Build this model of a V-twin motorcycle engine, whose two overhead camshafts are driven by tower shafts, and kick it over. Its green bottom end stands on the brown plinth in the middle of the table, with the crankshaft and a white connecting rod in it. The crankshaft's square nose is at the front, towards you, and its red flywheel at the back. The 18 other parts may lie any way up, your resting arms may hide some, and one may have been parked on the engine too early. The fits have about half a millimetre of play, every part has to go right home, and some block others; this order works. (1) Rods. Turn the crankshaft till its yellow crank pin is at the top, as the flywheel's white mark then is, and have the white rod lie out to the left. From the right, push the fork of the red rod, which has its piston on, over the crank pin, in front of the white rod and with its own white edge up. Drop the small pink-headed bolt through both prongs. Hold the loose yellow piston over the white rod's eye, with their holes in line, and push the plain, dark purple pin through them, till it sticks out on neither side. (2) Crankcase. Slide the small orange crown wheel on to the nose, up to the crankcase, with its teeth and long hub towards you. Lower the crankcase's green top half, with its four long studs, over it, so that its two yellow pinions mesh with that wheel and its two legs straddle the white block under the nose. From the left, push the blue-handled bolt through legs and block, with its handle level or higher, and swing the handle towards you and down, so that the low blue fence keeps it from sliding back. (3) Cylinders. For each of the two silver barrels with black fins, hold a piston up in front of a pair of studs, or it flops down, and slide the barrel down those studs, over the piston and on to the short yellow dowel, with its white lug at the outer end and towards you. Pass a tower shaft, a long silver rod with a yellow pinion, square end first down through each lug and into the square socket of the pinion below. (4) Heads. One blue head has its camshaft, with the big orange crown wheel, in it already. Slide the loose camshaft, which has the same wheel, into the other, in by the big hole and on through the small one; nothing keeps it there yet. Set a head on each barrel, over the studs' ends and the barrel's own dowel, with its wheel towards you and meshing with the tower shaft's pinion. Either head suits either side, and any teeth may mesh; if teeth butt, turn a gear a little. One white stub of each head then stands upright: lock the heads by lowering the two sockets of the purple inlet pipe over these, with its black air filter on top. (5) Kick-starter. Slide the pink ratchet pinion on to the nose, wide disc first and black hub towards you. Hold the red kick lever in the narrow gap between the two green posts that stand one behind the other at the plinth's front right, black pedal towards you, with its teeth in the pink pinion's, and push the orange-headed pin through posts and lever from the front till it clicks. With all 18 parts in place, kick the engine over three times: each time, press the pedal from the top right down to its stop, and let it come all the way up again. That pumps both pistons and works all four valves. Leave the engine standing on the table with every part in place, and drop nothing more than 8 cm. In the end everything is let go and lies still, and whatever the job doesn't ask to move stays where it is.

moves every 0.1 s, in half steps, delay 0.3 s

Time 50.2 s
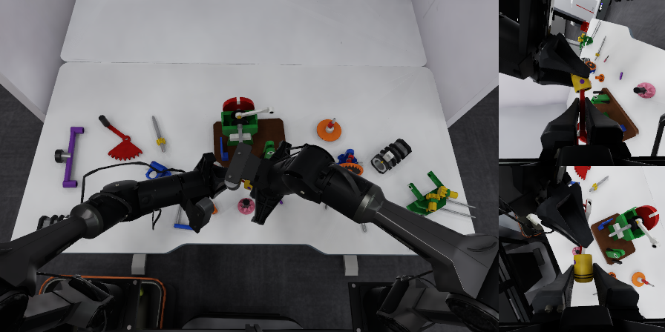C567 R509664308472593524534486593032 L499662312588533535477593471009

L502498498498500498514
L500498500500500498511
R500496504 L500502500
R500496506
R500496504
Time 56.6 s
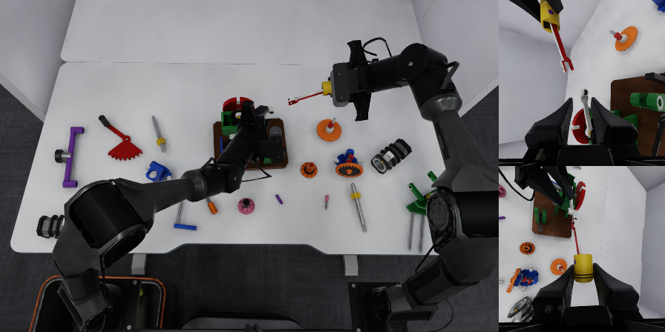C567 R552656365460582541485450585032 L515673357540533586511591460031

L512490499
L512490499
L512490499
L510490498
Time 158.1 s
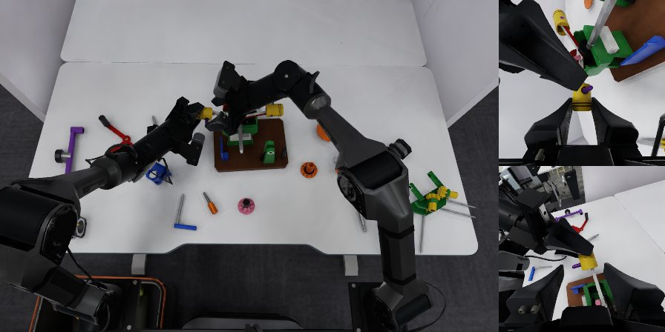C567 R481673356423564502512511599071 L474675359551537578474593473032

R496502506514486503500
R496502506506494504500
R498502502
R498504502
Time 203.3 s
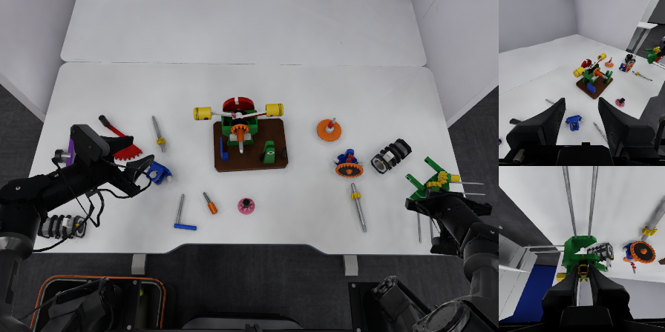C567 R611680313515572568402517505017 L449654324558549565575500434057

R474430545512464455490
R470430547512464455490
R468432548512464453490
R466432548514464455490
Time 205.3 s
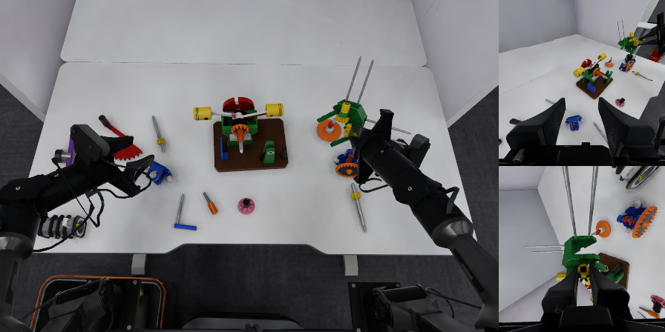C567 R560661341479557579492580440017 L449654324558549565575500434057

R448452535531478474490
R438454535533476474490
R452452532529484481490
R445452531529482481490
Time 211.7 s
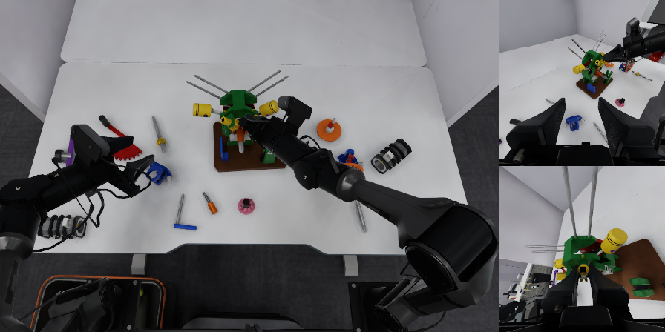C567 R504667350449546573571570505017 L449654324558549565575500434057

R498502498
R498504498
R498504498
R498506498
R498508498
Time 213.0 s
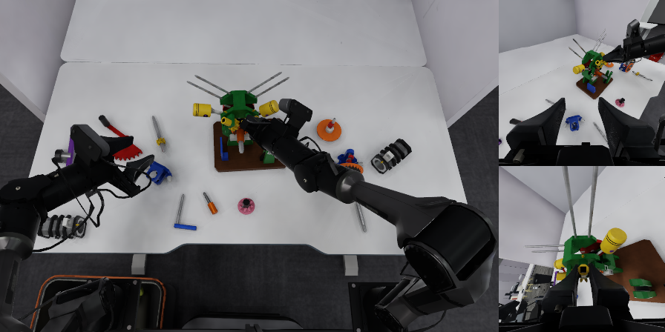C567 R505668350448543574569572507017 L449654324558549565575500434057

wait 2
R500504498
R500504496496500496490
R500506496496500496490
R500508496
R500510496
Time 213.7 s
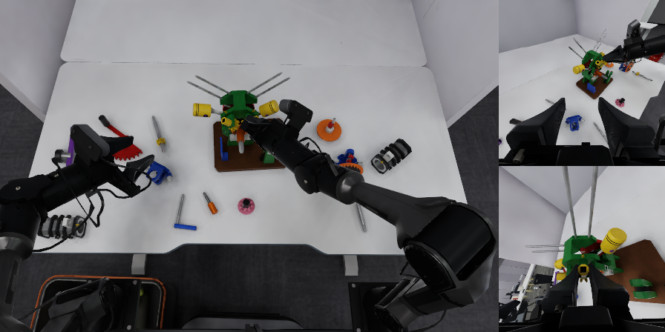C567 R504668350448543574570571507017 L449654324558549565575500434057

R500512496
R500514496
R500518498
R500524498
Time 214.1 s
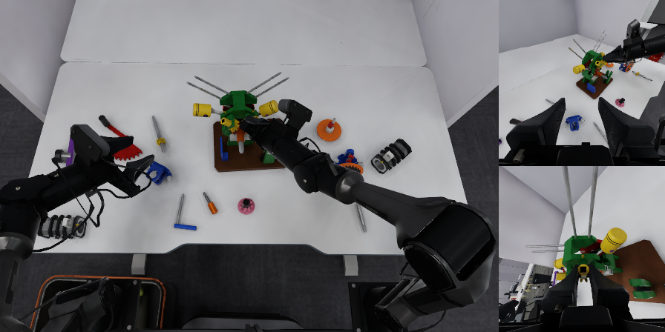C567 R504668350449543574570571507017 L449654324558549565575500434057

R500530498
R500534496
R500536498
R500538498
R498542498494500496490
R498544498494500496490
R500500500500500500490
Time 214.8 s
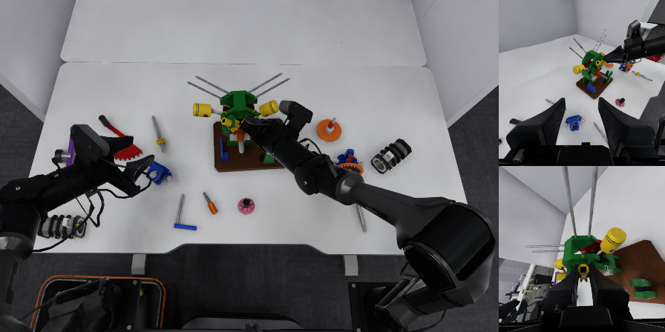C567 R505668350448542575569572508017 L449654324558549565575500434057

R500500500
R500506500
R500506500
R500506498496500498490
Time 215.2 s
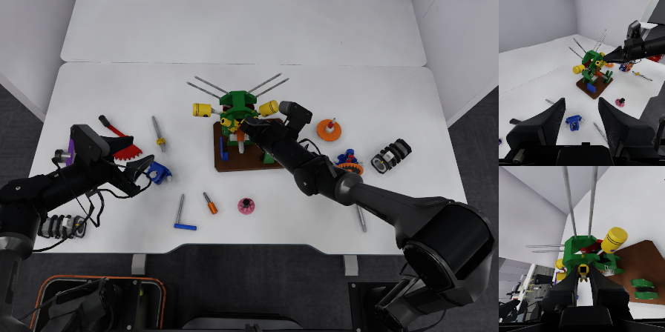C567 R504668350448541575569572508017 L449654324558549565575500434057

R502508496494500496490
R502510496494500496490
R502510496494500498490
R502514496
R502518496
R502524496
R502530496
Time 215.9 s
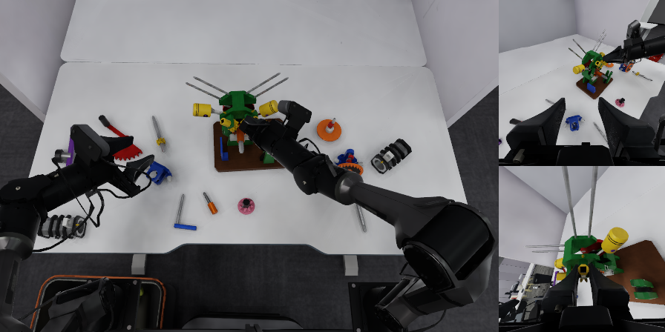C567 R504668350448542574570571508017 L449654324558549565575500434057

R502532496
R502536496
R502538498
R502542498494500496490
R502542498494500496490
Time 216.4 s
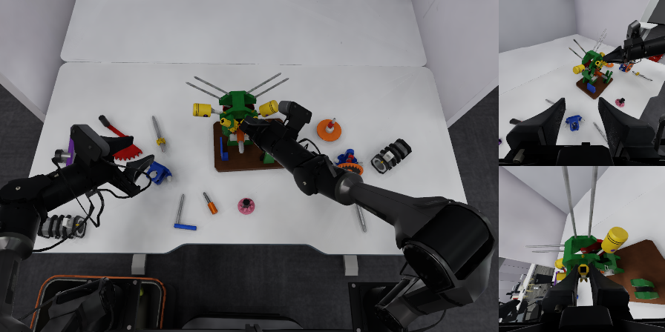C567 R504668350448541575569572508017 L449654324558549565575500434057

R502544498494500496490
R502546498494500496490
R502548498494500496490
R500500500500500500490
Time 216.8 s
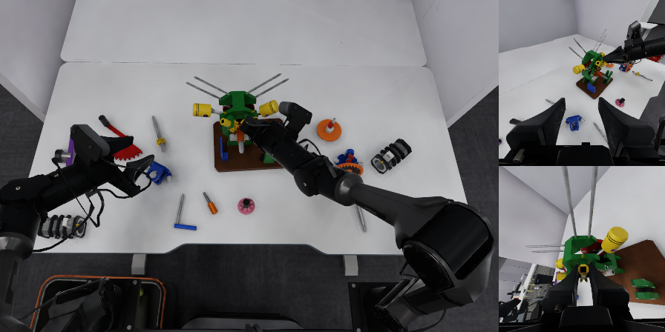C567 R504668349448540575568572509017 L449654324558549565575500434057

hold
R500506500
R500506500
R500502500
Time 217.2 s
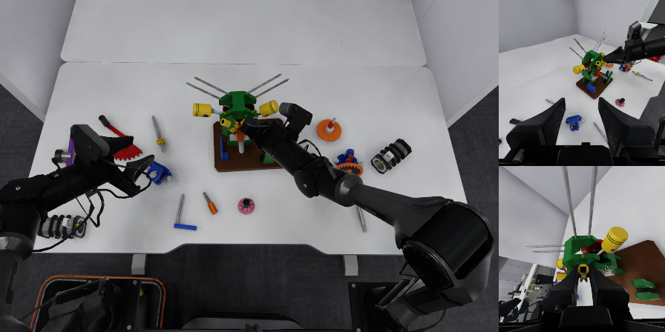C567 R504668349447540575568572510017 L449654324558549565575500434057

R500498500
R500496500500500500490
R500492500
R500488500496500498490
R502486502492500496490
R502484504492502496490
R504482504492502498490
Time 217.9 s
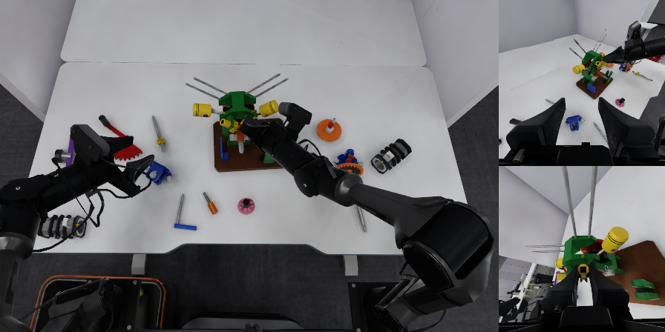C567 R504668349447541575569572510017 L449654324558549565575500434057

R504478504
R502476502
R502476502
R500474502
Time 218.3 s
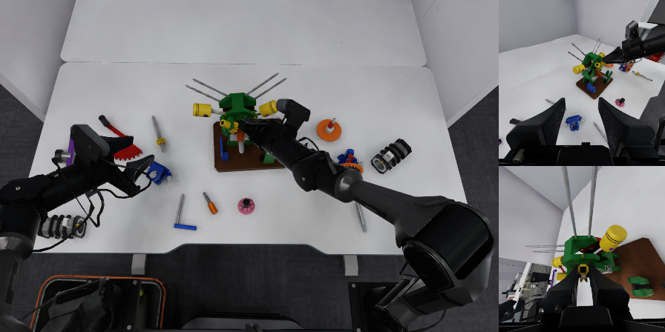C567 R504669350449548572572570505017 L449654324558549565575500434057

R500474502504502504490
R500478502
R500486500
R500496498
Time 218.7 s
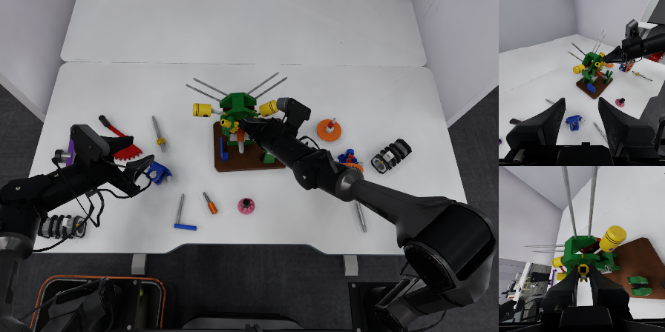C567 R504668350449547572572570505017 L449654324558549565575500434057

hold
hold
hold
R498504500
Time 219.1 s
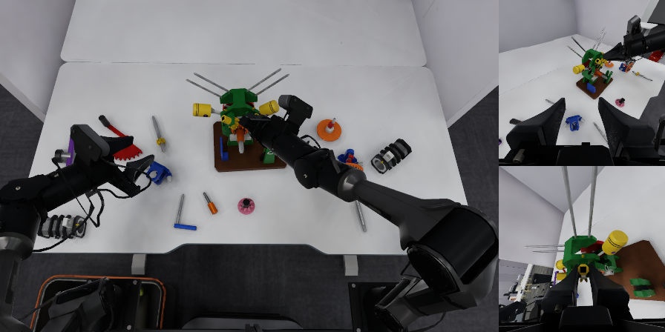C567 R505666350449546573571571505017 L449654324558549565575500434057

R498506498502498500490
R496508498
R496510498
R496514498
R496516496
R496518496
R496518496
R496518496
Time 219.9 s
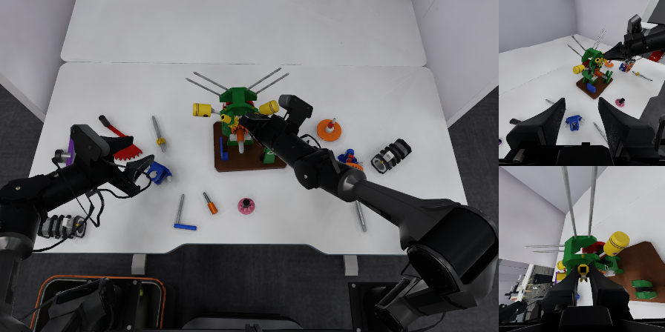C567 R504665350449544574570571506017 L449654324558549565575500434057

R498518496
R498516496
R498514496
R498508498
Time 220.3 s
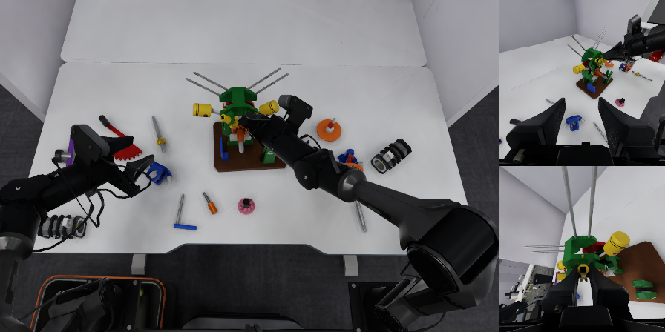C567 R504665350449544574570571506017 L449654324558549565575500434057

hold
hold
hold
hold
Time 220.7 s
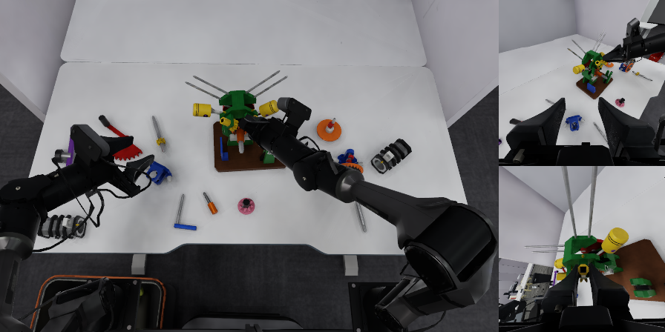C567 R504667350449545573571571506017 L449654324558549565575500434057

R502500500
R502502502
R502502502
R502502502
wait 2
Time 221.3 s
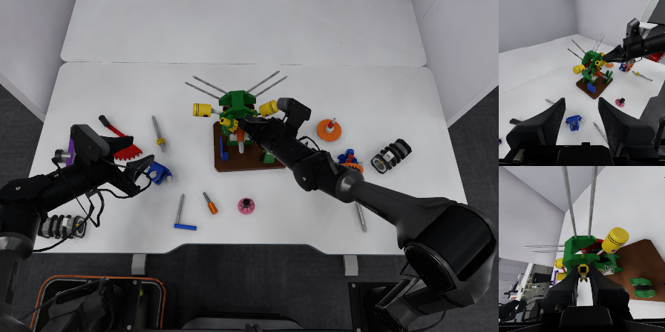C567 R504667350448545573570571506017 L449654324558549565575500434057

R504502502500502500490
R504500502
R504500502
hold
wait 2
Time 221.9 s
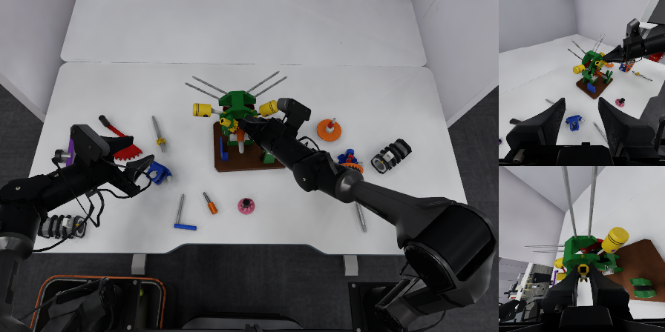C567 R504668350449545573571570507017 L449654324558549565575500434057

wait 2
R502502502
R502502502500502502490
R502504502
R500506502
R500510502
R500512500
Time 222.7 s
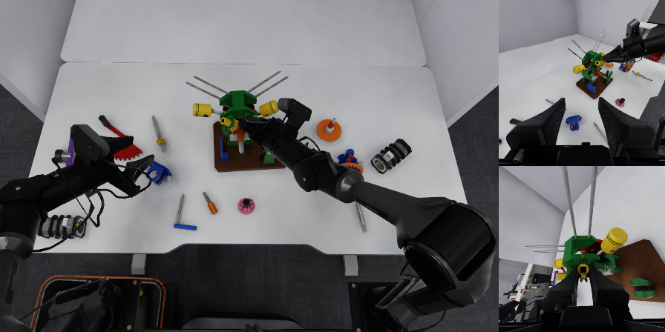C567 R504668350449544574570571506017 L449654324558549565575500434057

R500516500
R500522500
R498526498
R498528500
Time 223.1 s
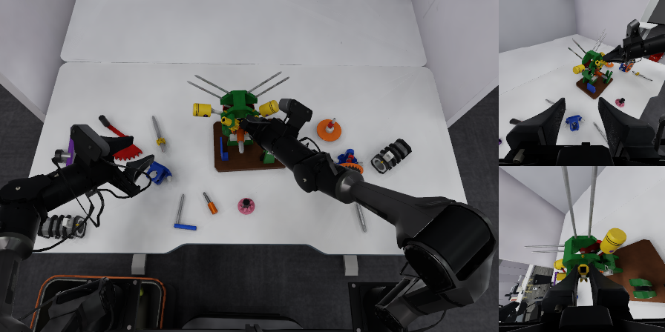C567 R505668350449543574569572506017 L449654324558549565575500434057

R498532500
R498534500
R498536500
R498538500496500494490
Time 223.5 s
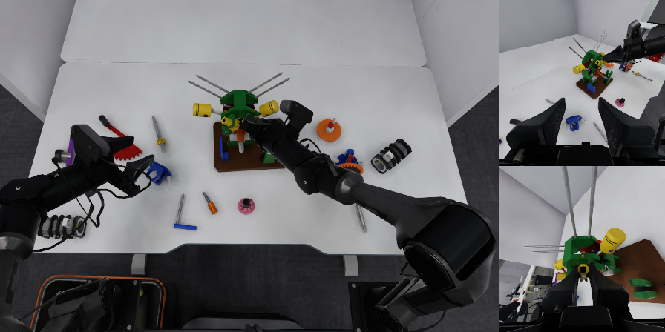C567 R505668350449542575569572506017 L449654324558549565575500434057

R498538500496498494490
R500500500500500500490
R500500500500500500490
R500504500
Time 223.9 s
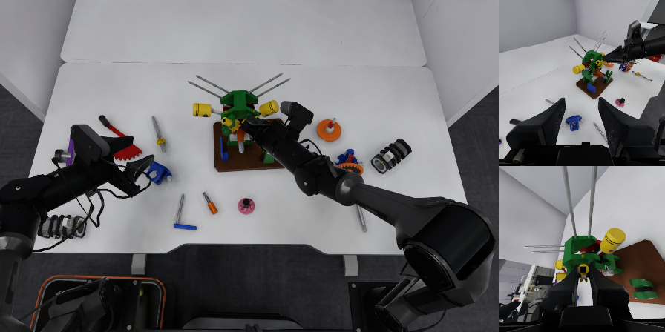C567 R505668350448541575569572508017 L449654324558549565575500434057

R500504500
R500506496496500496490
R500506494494498494490
R500506494494498494490
R500508494494498496490
R500504496
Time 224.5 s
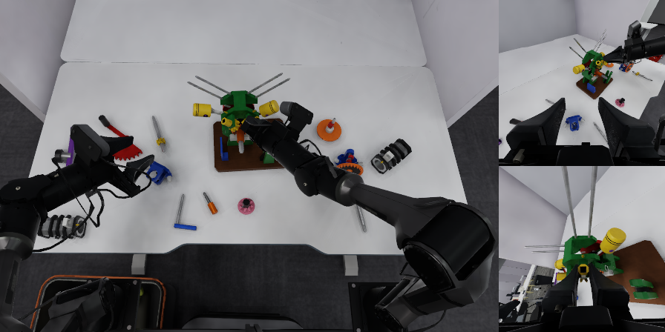C567 R505668350449541575569572508017 L449654324558549565575500434057

R498500498
R498502498
R498502498
R498508498
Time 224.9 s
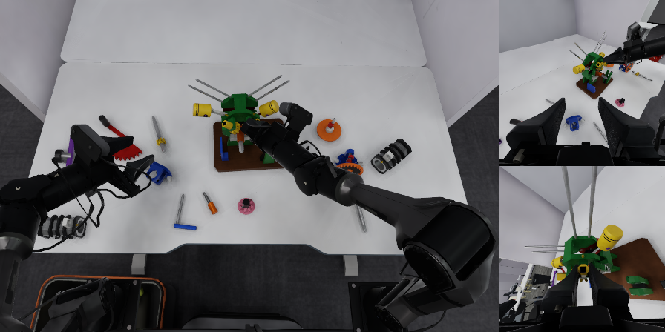C567 R505669349449544574570571506017 L449654324558549565575500434057

R498514498
R498514498
R498514498
R496512500
R496512500
R496514500
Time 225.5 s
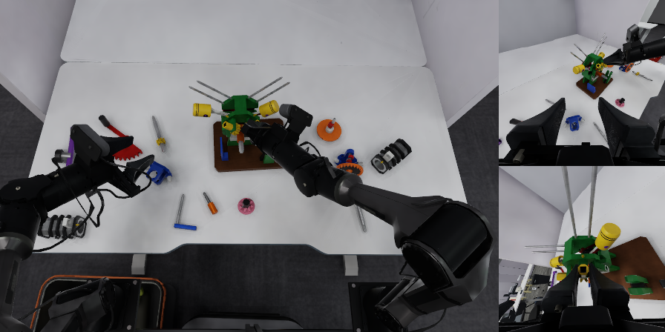C567 R505671349449544574570571505017 L449654324558549565575500434057

R498512498
R498510498
R498510498
R498512498
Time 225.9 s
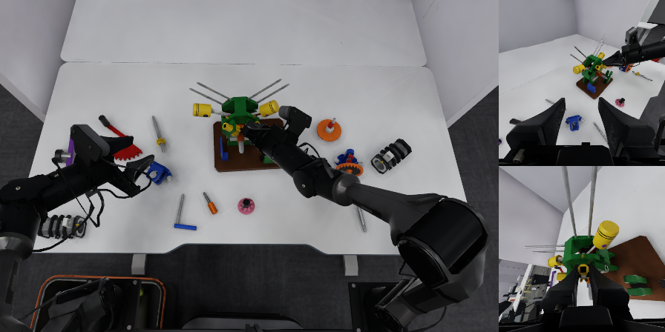C567 R505673349449544574570571505017 L449654324558549565575500434057

R498512496
R500514496
R500516496
R498518496
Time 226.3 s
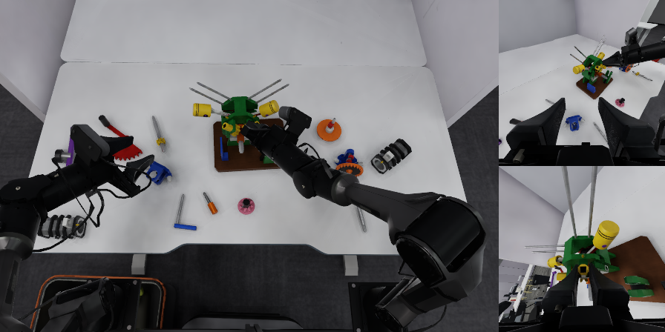C567 R505673349449543575569572506017 L449654324558549565575500434057

R500520494
R500520494
R500524494
R500526494
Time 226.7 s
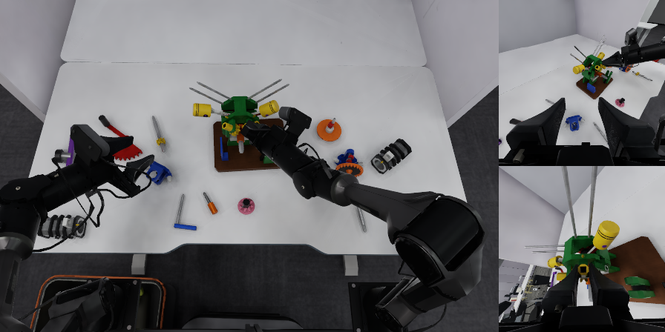C567 R505673350449542575569572507017 L449654324558549565575500434057

R500532494
R500536496
R500538496496498496490
R500540496494500496490
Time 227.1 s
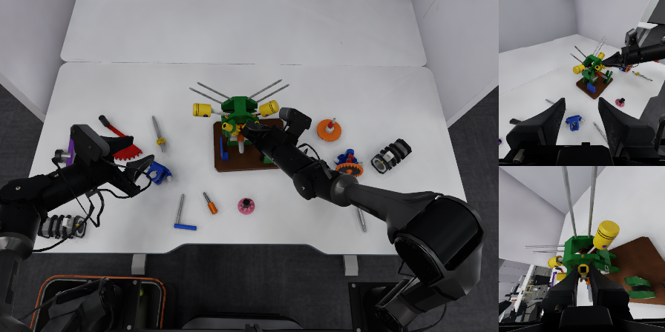C567 R505673349449541575569572508017 L449654324558549565575500434057

R500542496494500494490
R500544496494498494490
R500546496492498494490
R500548498492498494490
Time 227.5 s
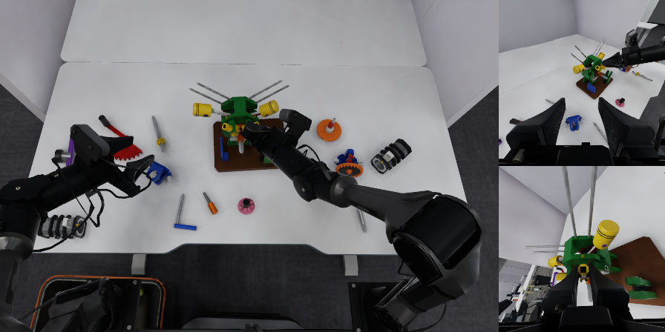C567 R505673349448539576568573509017 L449654324558549565575500434057

R500550498492498492490
R500550498492498492490
R500554498492498490490
R500556498492498490490
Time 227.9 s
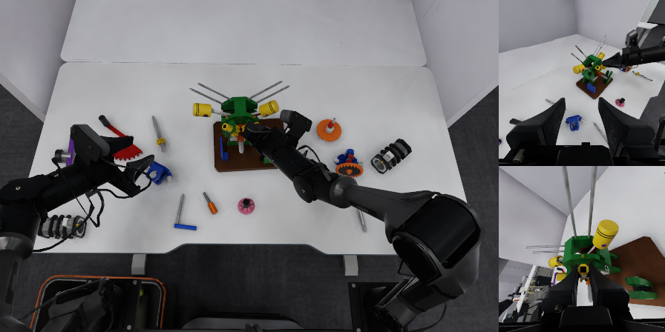C567 R505674349448538576567574509017 L449654324558549565575500434057

R500558496492498490490
R500560496490498490490
R498560498489498488490
R498560498489498488490
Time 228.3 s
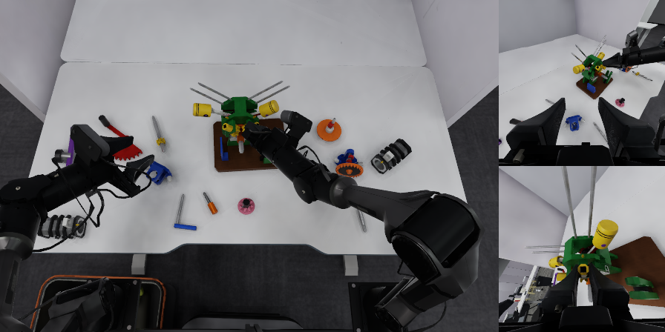C567 R505674349448537577566574509017 L449654324558549565575500434057

R500500500500500500490
hold
R500508500
R500508500
R500506498494498494490
R498506498492498490490
R498508498490498490490
R500510496492498492490
R500514494494498494490
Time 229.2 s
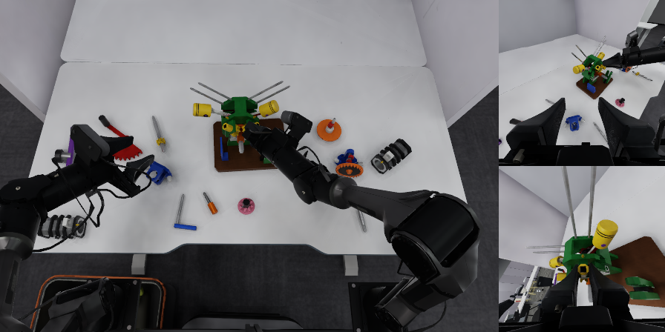C567 R505674349448538577567574509017 L449654324558549565575500434057

R500516494494498496490
R500518494494498496490
R500518494494498496490
R500520494494498496490
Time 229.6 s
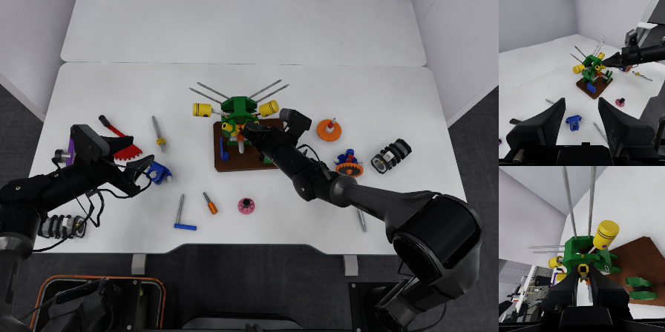C567 R505673350448540576568573508017 L449654324558549565575500434057

R500522494494498496490
R500524494494498496490
R500528496494498496490
R500532494496498496490
R500538494496498496490
R500540496496498494490
R500542496494498494490
R500544496492498492490
R500546496492498492490
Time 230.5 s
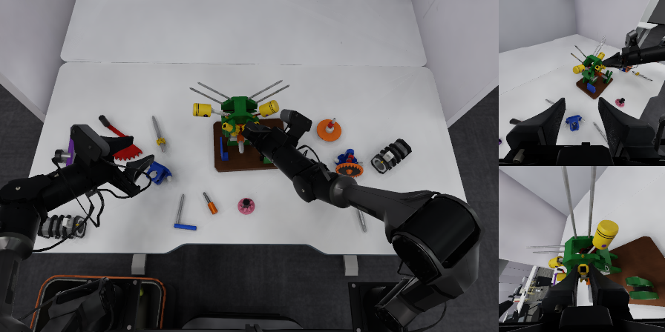C567 R505674349448538577567574508017 L449654324558549565575500434057

R500548496492498492490
R500550496492498492490
R500552496492498492490
R498552496492498492490
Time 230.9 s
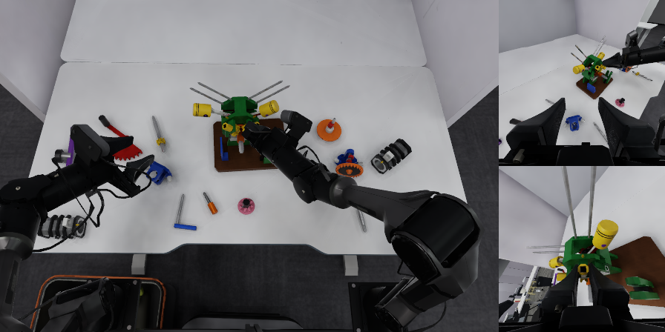C567 R505674349448538577566574509017 L449654324558549565575500434057

R500500500500500500490
hold
R500506500
R500506500
